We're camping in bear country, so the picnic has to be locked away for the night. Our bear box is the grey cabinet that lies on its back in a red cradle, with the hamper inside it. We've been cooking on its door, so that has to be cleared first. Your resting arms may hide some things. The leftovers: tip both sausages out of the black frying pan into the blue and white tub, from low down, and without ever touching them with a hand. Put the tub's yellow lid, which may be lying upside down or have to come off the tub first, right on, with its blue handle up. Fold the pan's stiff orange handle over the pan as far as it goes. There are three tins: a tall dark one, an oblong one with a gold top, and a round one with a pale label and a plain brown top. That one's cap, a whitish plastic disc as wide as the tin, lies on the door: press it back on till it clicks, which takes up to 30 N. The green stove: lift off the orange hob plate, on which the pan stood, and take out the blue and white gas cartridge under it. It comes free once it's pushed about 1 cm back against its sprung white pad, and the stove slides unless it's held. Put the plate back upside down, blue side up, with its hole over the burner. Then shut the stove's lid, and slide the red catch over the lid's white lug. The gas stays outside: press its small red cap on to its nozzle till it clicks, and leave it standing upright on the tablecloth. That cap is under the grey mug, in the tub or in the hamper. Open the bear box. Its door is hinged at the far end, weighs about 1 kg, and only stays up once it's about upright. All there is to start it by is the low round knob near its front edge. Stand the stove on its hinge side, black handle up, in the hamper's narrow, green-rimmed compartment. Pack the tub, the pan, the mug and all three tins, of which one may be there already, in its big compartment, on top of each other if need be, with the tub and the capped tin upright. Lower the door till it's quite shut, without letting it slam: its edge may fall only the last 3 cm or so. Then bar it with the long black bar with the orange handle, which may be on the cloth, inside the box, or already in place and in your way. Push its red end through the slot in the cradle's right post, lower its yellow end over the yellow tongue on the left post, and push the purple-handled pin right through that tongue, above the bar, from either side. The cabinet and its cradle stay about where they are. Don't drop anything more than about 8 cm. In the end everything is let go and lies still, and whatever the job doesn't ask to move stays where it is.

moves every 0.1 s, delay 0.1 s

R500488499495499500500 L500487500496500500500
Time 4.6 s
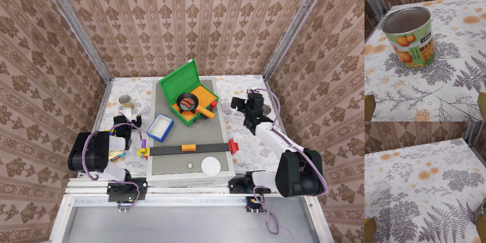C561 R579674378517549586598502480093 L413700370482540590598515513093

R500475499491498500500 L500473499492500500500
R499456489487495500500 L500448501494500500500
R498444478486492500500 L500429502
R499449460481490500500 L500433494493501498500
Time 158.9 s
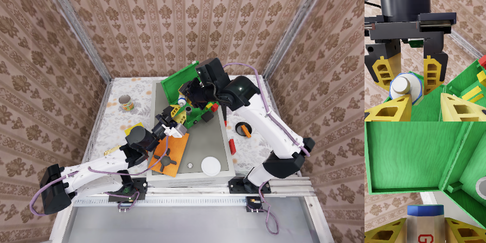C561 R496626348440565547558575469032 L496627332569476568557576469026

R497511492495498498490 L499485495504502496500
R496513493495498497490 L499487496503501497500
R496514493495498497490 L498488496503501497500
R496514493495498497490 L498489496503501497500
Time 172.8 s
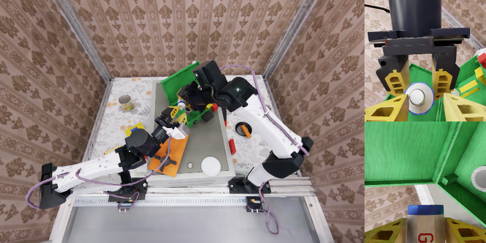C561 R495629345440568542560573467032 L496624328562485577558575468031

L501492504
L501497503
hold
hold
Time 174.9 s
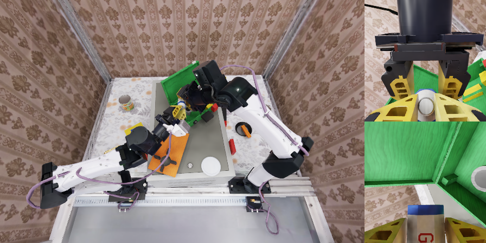C561 R495629345440568542560573467045 L496622330561484578560573468013

hold
L499498499
L499498500
R506493496500499499500 L486498497495496499490
R513486491500498497500 L473498495490493498490
R523484487502496495500 L459497493488491496490
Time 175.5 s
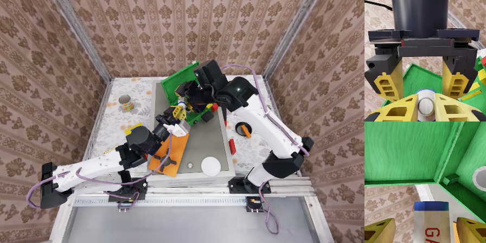C561 R495627345439567543559574468056 L496623330560487579560573466013

R532490483503495491500 L450495492488491493490
R536499481503494489500 L451499492488492493490
R536505483505491487500 L454509500486493495490
R535509486507489485500 L456515507485494496490
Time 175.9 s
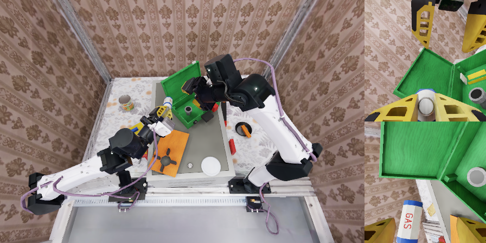C561 R503619342439565546562575476056 L482619327553491584568564464013

R531517489506489484500 L459518511485494497490
R528525490505488482500 L466520512485496497490
R527528492505488482500 L472522513485499497490
R527527492505488482500 L474522515486499497490
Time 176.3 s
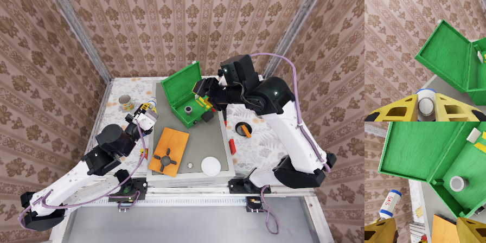C561 R512618340442565549570571489056 L466622333541500591576556466014

R527524491506488482500 L475522516486499496490
R527522491506487483500 L477519514486500495490
R527522491506487483500 L479517515487500494490
R527523492506487483500 L480517514488500494490
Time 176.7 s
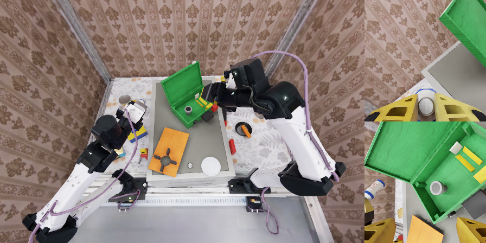C561 R521620339446566552578562503056 L452628341530512595582548468014

R526523491505486483500 L481521515487500494490
R526523491505486483500 L481524516487499495490
R525523491505486483500 L481525515487498494490
R525524490505486483500 L480524513489498494490
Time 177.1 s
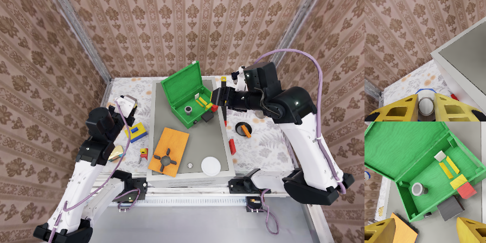C561 R530621339449566555584551516056 L441635347522523595587540470014

R524523490505486484500 L480523512490497494490
R524523490505486484500 L478525510491497493490
R524523490505485484500 L479529509490497493490
R523522491504485484500 L479533508490496493490
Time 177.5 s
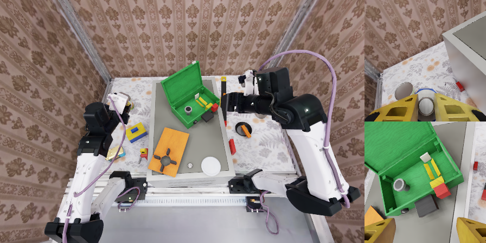C561 R539623337453566558588538529056 L431642353514532593592532475014

R522522491504485485500 L480539506489497493490
R521522490504484485500 L480545504489496493490
R520523490504484485500 L479547504489496493490
R520522490504485486500 L480546503490496493490
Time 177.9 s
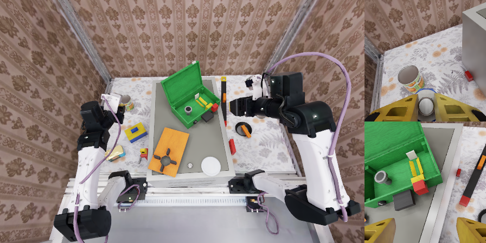C561 R548625337456565562589522540056 L421651355508542591595523481014

R519522490503485487500 L479543503492496493490
R519522490502486488500 L480541503493496493490
R515521490501488490500 L479539504494495493490
R511521490499489492500 L479538506495495493490
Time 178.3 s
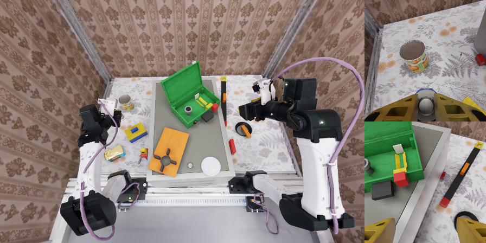C561 R556626336460564566588506547056 L412665355502552585598515489014

R508520490498491494500 L479537506495495494490
R503519492496492496500 L478538505495495494490
R498518493494493498500 L478537505496495494490
R495517494493494500500 L479536504496495494490
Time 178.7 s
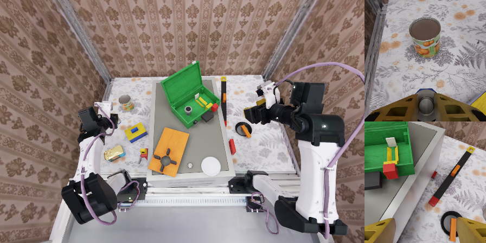C561 R560627335462563567586497551056 L402676356497560580600508498014

R495517494492496501500 L488526503498498496490
R496517494492497502500 L493524503499499497490
R496517495492497502500 L496523503500500497490
R497515495493498502500 L496527502500500496490
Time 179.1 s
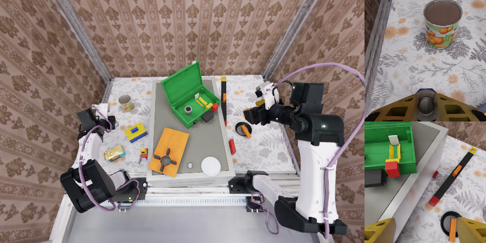C561 R560628334461564566584497554056 L396683357494564577600504504014

R498510497495499501500 L497527500499500496490
R499506499497499501500 L500520500
R500503500 L503516501501502498490
R500502501 L505515501501503498490
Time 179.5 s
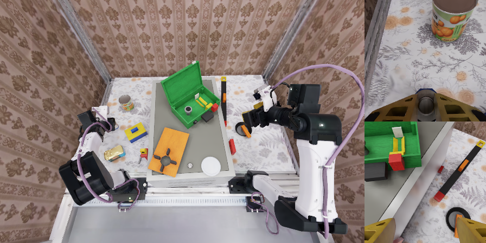C561 R559631333459567562583500555056 L393689357494566575600502507014

R500501502 L506517500501503498490
R500501502 L506518499500503498490
L507516498500503498490
L506515498500503498490
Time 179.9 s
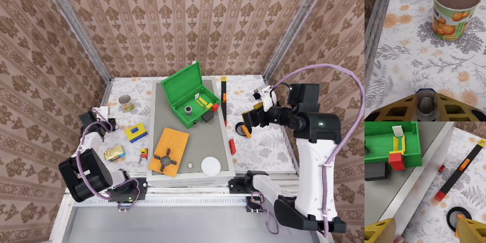C561 R559632333458567561583501555056 L393692358494566575600502506014

L507515498500503498490
L507514497500503498490
L507513497500503498490
L507511497501503498490
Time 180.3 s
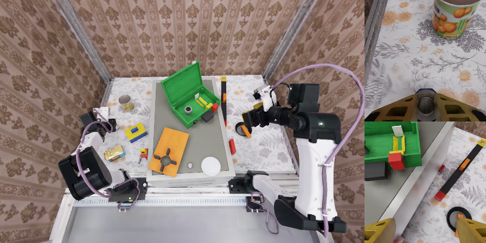C561 R559632333458567561583501555056 L393693358494566574600502506014

L507510497501503498490
L507510497500503498490
L508510497500503498490
L506508497
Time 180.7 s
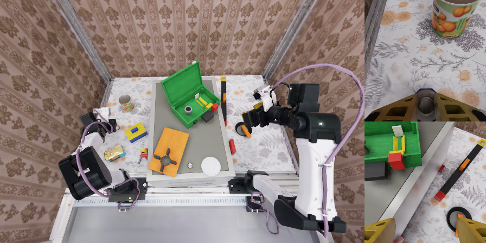C561 R559632333458567561583501555056 L393694358495566575600501506014

L504505499
L503502500
L502502499
L501502499
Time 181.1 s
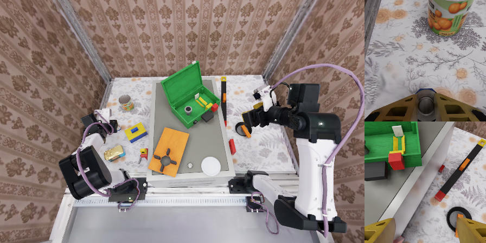C561 R559632333458567561583501555056 L394695357497566575600500504014

L501502499
L501502499
L501502499
L501502499
L501502499
L501502499
L501502499
L501502499499500500517
L501502499499500500517
L501502499499500500514
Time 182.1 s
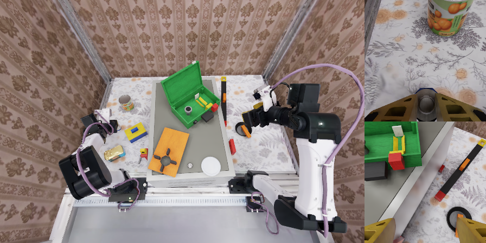C561 R559632333458567561583501555056 L394696357497565576600500504022

hold
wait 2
L500493491497501499500
L501487482495502498500
L509473472495507499500
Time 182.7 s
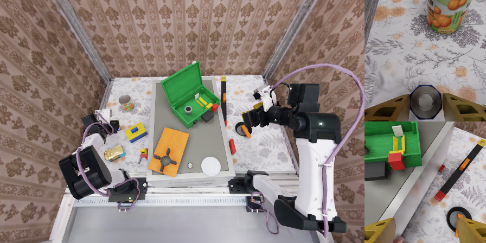C561 R559632333458567561583501555056 L395697356498568574600499504029

L514454467499510501500
L528446470502517503500
L541451471501522502500
L549460472498525501500
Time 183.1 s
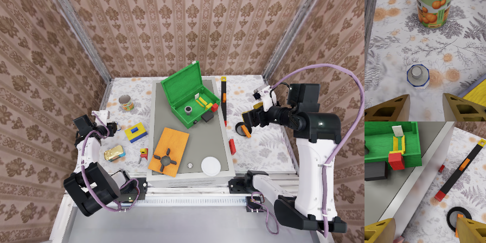C561 R559632333458567561583501555056 L398686348503568573600502495029

L553463471496527501500
L555461471496528501500
L555459470497528501500
L555460468497527501500
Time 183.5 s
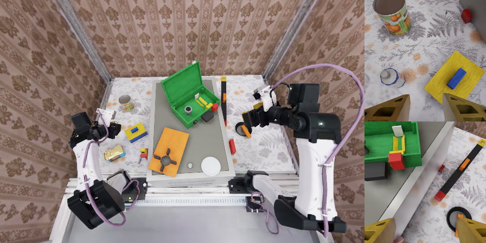C561 R559632333458567561583501555056 L412675341519570569595504470029

L555461467497526501500
L554461466497526501500
L552460465497525501500
L551460464497525502500
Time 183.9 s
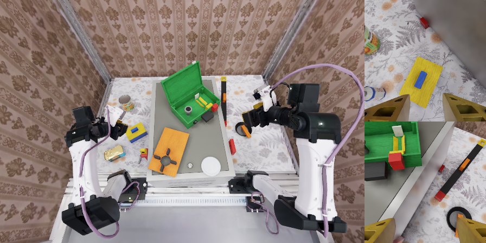C561 R559632333458567561583501555056 L427663335534572561583507445029

L550461463497524502500
L547463463496524502500
L543465463496522503500
L536472465495521504500
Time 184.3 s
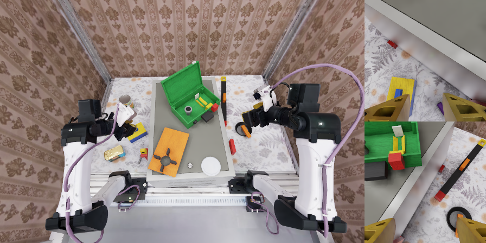C561 R559632333458567561583501555056 L444650327549572549563510423029

L532478466494519505500
L519488474494512505500
L518490472495513506500
L519489470495514506500
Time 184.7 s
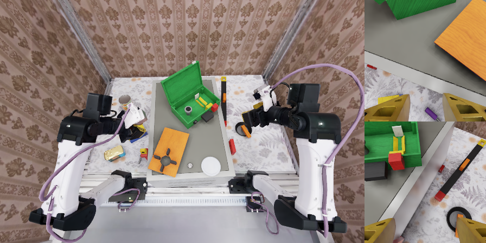C561 R559632333458567561583501555056 L456643319557574535541510410029

L514490475496510505500
L514491473496511505500
L514494471496512506500
L520496465496517506500
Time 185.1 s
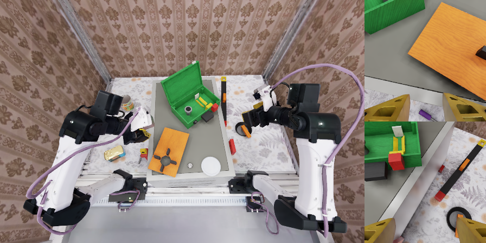C561 R559631333458567561583501555056 L464641312559578522524509403029

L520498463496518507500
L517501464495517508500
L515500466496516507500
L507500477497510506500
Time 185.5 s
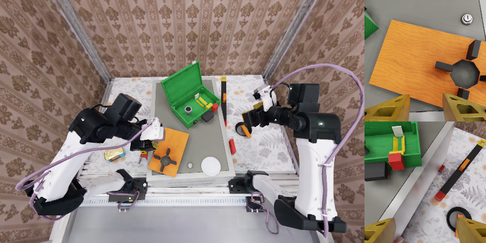C561 R559631333458567561583501555056 L474641301558582504497507400029

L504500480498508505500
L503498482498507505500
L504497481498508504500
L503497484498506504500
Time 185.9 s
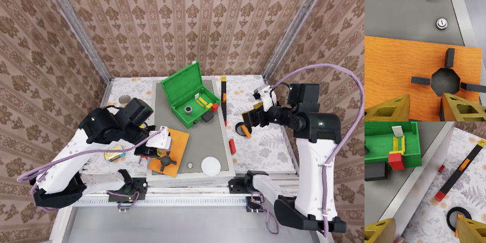C561 R559631333458567561583501555056 L478643295554584494482504402029

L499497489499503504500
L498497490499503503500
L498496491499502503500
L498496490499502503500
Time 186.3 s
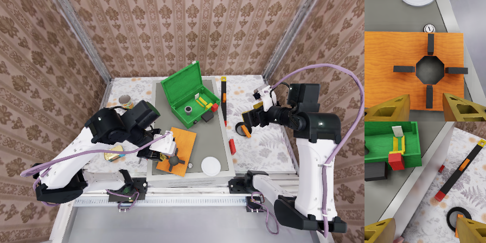C561 R559631333458567561583501555056 L481643292552585489475502403029

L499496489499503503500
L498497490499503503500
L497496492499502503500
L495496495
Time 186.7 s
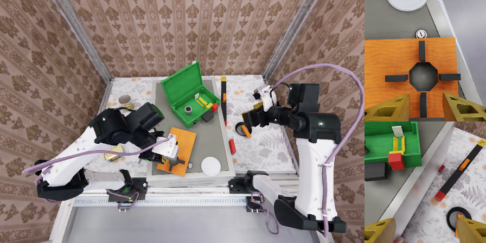C561 R559631333458567561583501555056 L483644289550585485470501405029

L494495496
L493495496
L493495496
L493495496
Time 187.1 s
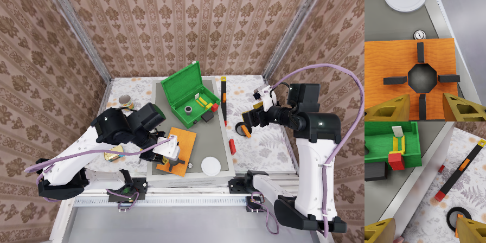C561 R559631333458567561583501555056 L483644289549586485469501405029

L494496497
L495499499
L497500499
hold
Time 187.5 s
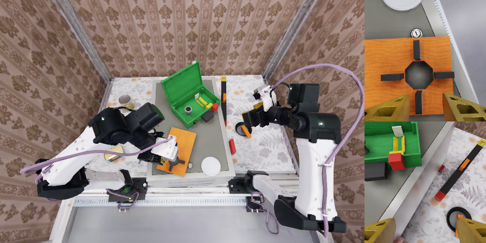C561 R559631333458567561583501555056 L482643288548586484469500405029

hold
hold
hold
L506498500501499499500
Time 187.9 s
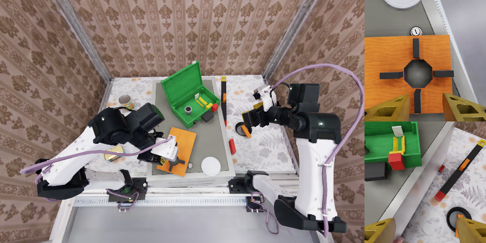C561 R559631333458567561583501555056 L481643288548587485470500405029

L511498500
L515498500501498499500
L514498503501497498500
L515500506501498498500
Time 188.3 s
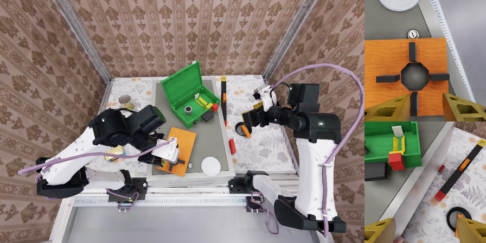C561 R559631333458567561583501555056 L482642286547587484470499405029

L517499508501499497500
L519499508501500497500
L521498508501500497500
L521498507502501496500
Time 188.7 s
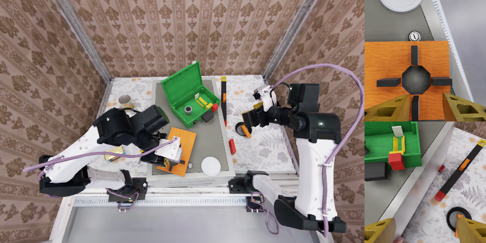C561 R559631333458567561583501555056 L484643287545588484471498404029

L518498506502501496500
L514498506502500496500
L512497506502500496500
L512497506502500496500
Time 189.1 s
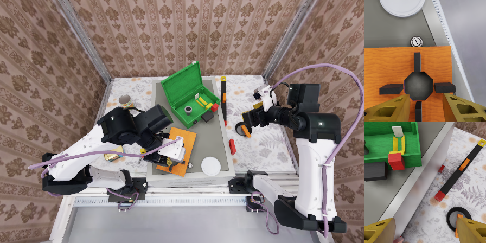C561 R559631333458567561583501555056 L486643287545588484471497404029

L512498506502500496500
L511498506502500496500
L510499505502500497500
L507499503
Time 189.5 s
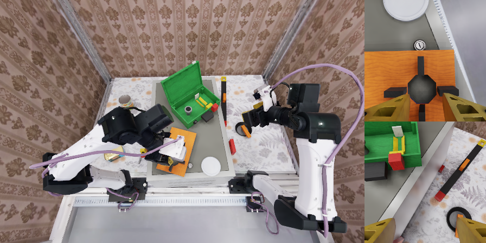C561 R559631333458567561583501555056 L488643288547587485471499404029

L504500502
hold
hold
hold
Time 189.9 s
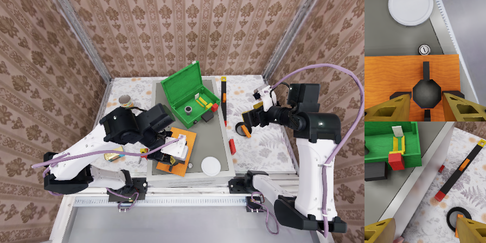C561 R559631333458567561583501555056 L489643289549586486471501404029

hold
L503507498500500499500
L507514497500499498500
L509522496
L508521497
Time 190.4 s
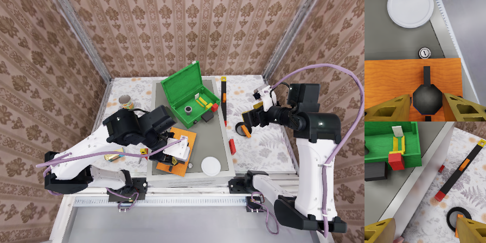C561 R559631333458567561583501555056 L491646288548586485470500405029

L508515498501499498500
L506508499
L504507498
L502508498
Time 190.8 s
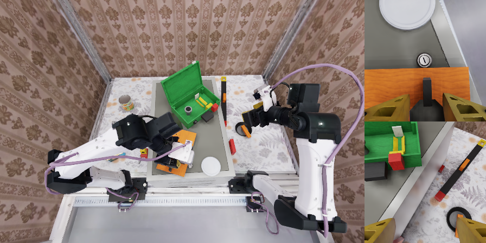C561 R559631333458567561583501555056 L494651287548586485471500404029

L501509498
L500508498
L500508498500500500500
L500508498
